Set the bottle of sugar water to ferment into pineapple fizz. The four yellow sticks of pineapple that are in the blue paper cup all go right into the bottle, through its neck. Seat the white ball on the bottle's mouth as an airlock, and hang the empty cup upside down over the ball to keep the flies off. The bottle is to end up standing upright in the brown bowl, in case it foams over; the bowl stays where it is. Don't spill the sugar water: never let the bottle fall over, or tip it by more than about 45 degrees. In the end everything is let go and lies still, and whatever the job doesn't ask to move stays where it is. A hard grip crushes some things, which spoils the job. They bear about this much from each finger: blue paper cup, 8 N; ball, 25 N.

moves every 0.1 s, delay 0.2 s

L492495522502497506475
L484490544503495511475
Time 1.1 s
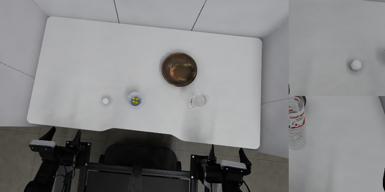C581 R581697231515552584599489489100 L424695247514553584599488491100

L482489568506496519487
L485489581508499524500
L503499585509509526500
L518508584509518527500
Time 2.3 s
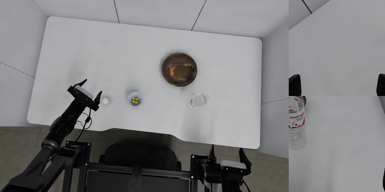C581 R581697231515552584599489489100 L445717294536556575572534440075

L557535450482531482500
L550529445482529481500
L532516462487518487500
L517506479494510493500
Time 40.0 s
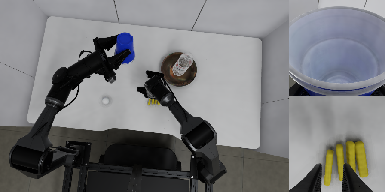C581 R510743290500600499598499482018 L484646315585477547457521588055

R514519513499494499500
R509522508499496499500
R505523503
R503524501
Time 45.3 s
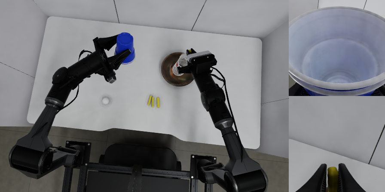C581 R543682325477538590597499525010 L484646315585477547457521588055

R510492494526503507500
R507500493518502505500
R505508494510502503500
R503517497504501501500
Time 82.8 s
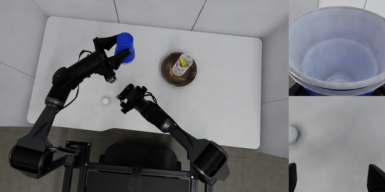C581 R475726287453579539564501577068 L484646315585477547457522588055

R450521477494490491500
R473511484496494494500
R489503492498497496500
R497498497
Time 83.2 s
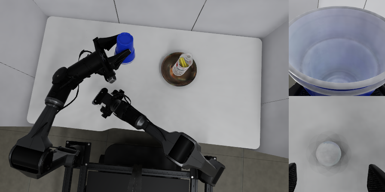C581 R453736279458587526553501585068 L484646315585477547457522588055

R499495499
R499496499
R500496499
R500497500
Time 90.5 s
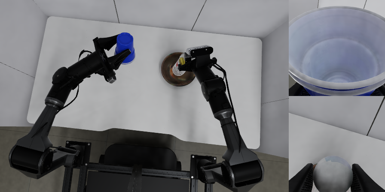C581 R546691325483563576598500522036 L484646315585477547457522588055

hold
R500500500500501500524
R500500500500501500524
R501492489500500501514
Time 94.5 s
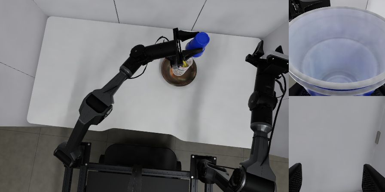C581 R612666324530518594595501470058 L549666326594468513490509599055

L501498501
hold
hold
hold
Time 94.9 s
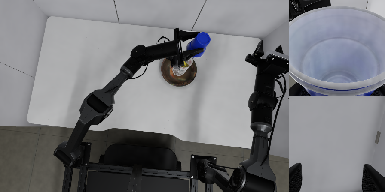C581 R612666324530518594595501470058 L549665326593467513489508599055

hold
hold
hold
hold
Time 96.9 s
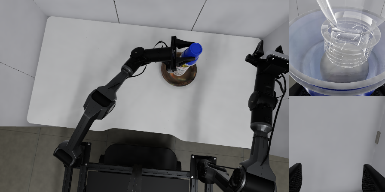C581 R612666324530518594595501470058 L548684325594467500503508600055

L496504501
L496502500
L496502500
L496502501
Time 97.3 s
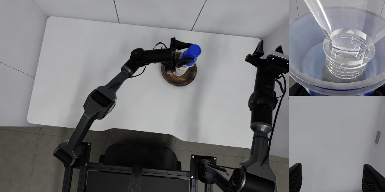C581 R612666324530518594595501470058 L548687324595468500503508600055

L496501501
L497501500
hold
hold
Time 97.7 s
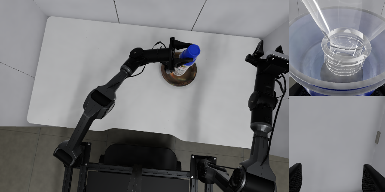C581 R612666325530518594595501470058 L547688325595469499503508600055

L500497500
L500496499
L500497499
L500497500
hold
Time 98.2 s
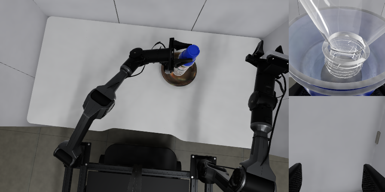C581 R612666325530518594595501470058 L547688325595469499503508600055

hold
hold
L501500500501499500540
L501499500501499500540
L490499502501500506530
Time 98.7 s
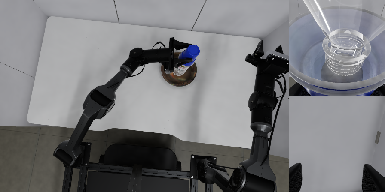C581 R612666325530518594595501470058 L547688325595469499503508600062

L480499504501500513511
L470501505501500518500
L465503506500500520500
L464507503499500520500
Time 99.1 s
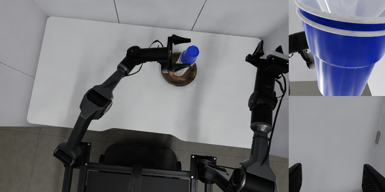C581 R612666325530518594595501470058 L543686324597476498503505600099

L465511501499500520500
L467512498498500519500
L468512497498499517500
L479510497497499511500
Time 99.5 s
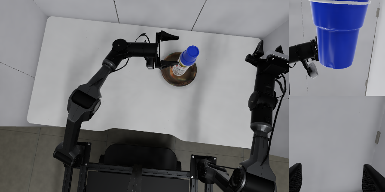C581 R612666325530518594595501470058 L531686326600498498502505600099

L490508498498500506500
L497506499498500503500
L499505499
L500505499
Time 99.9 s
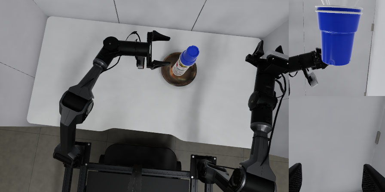C581 R612666325530518594595501470058 L524687326600509499501505600099

L500504499
L500503499
L500502499
hold
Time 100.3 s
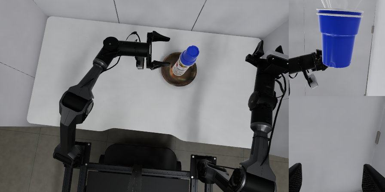C581 R612666325530518594595501470058 L524688325600510499501506600099

hold
hold
hold
hold
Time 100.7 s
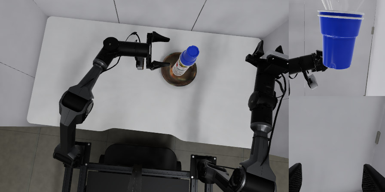C581 R612666325530518594595501470058 L523688325599510499501507600099

hold
hold
hold
hold
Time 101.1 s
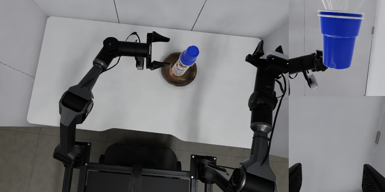C581 R612666325530518594595501470058 L523688325599510499501507600099

hold
hold
hold
hold
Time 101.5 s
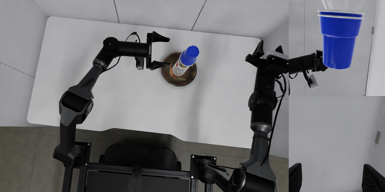C581 R612666325530518594595501470058 L523688325599510499501507600099

hold
hold
hold
hold
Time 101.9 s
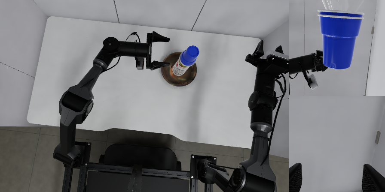C581 R612666325530518594595501470058 L523688325599510499501507600099

done
